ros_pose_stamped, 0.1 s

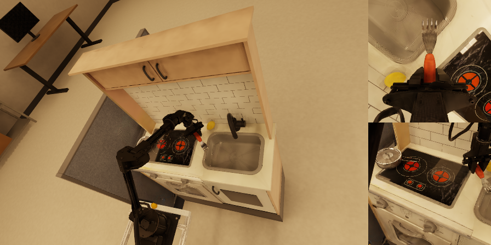R 390 -90 117, -1 0 -100, -66 75 0, 23. Camera -11 -499 844, 47 50 -73, 25 -87 -43
pose: {position: {x: 0.3902, y: -0.0902, z: 0.1170}, orientation: {x: 0.354, y: -0.935, z: 0.000, w: 0.006}}
gripper: {position: 0.0228}

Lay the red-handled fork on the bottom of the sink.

pose: {position: {x: 0.3810, y: -0.1279, z: 0.1111}, orientation: {x: 0.349, y: -0.937, z: 0.000, w: 0.006}}
gripper: {position: 0.0170}
